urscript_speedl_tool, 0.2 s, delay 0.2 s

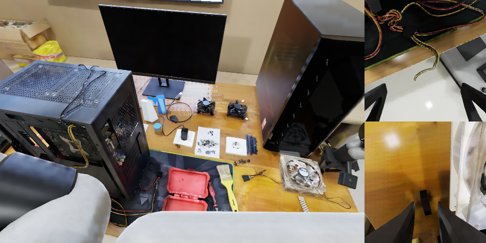R 547 623 356, -10 99 11, -94 -13 32, 27. L -342 558 121, 29 87 41, 82 1 -58, 88. Base. Camera 647, 0 72 70, 100 0 0

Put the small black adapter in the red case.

speedl(in_tool([-0.022, 0.015, -0.012, -0.03, -0.05, -0.02]), a=5) # right
rq_move(195) # right
speedl(in_tool([0.004, 0.001, -0.008, 0.00, 0.00, 0.00]), a=5) # left
rq_move(0) # left
set_base([0.000, 0.000, 0.00])
